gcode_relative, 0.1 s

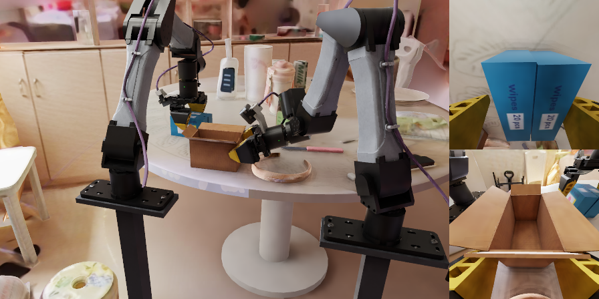R 236 74 55, -6 93 -36, 100 6 0, 72. L 414 273 48, 0 -1 -100, 100 -7 0, 93. Camera -597 -137 430, 88 26 -41, 28 -96 0

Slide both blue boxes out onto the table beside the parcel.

T1 G91 G1 X0.9 Y0.2 Z3.4 A0.5 B-0.5 C0.0 S33.4
T2 G91 G1 X2.1 Y14.1 Z1.4 A0.1 B0.4 C-0.3 S92.9
